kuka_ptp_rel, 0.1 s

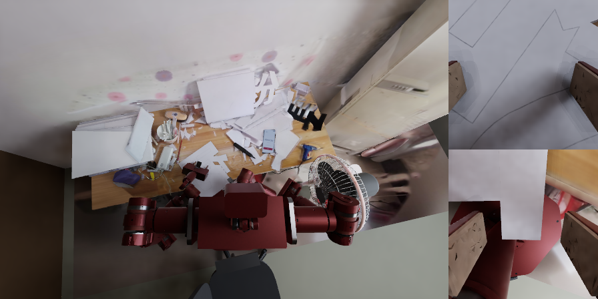R joints 122 -106 -146 -89 15 110 28, 183 11 19, 14 10 -98, 57 -82 0, 50. L joints 94 88 -44 -112 17 76 -25, 311 213 20, 53 -20 -82, -35 -94 0, 74. Camera 35 49 1277, 29 1 -96, -1 -100 -1

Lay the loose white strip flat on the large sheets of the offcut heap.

R: PTP_REL {A1 -0.14, A2 0.13, A3 -0.13, A4 -0.10, A5 -0.04, A6 -0.15, A7 0.05}
R: GRIP(49.8)
